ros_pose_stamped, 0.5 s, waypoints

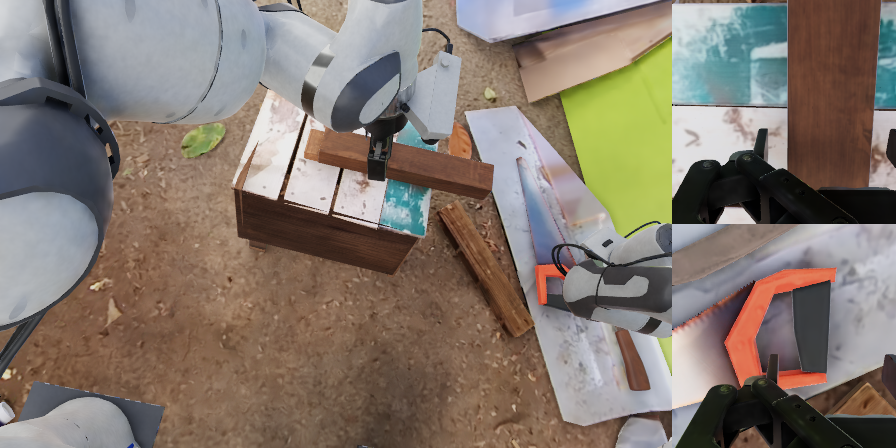R 460 -645 -177, -2 -26 -97, -100 4 1, 76. L 542 -93 40, -5 -28 -96, -100 3 4, 85. Camera 148 45 732, 34 -11 -93, 19 -97 18
right_pose: {position: {x: 0.4597, y: -0.6446, z: -0.1765}, orientation: {x: 0.687, y: -0.715, z: 0.084, w: 0.098}}
right_gripper: {position: 0.0759}
left_pose: {position: {x: 0.5422, y: -0.0933, z: 0.0398}, orientation: {x: 0.691, y: -0.708, z: 0.085, w: 0.118}}
left_gripper: {position: 0.0845}

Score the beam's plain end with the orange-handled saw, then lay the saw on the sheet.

right_pose: {position: {x: 0.4596, y: -0.6451, z: -0.1841}, orientation: {x: 0.687, y: -0.715, z: 0.084, w: 0.097}}
right_gripper: {position: 0.0750}
left_pose: {position: {x: 0.5421, y: -0.0934, z: 0.0399}, orientation: {x: 0.691, y: -0.708, z: 0.085, w: 0.118}}
left_gripper: {position: 0.0848}
